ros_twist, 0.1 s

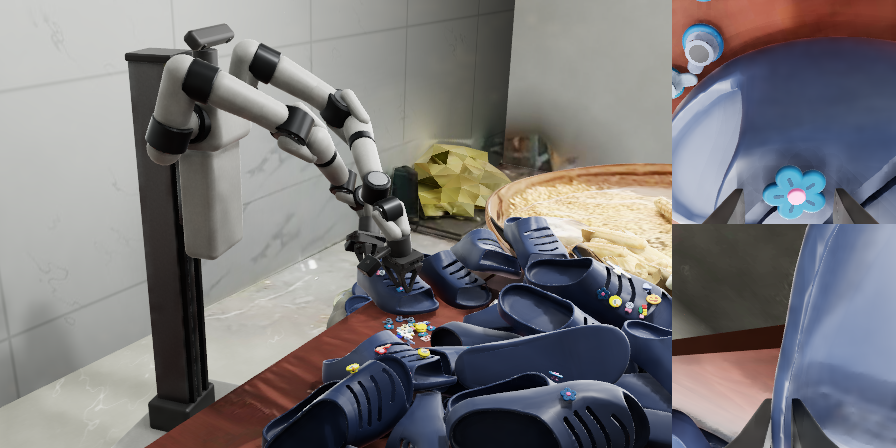R 370 76 59, 16 -59 -79, 75 59 -29, 7. L 484 5 68, 9 14 -99, -81 59 1, 33. Camera 934 -1642 844, -33 88 -34, 94 35 0

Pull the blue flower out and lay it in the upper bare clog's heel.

right_twist: {linear: {x: 0.016, y: -0.012, z: -0.004}, angular: {x: 0.03, y: -0.01, z: -0.08}}
right_gripper: {position: 0.000}
left_twist: {linear: {x: 0.001, y: 0.001, z: -0.004}, angular: {x: 0.02, y: 0.05, z: 0.14}}
left_gripper: {position: 0.000}
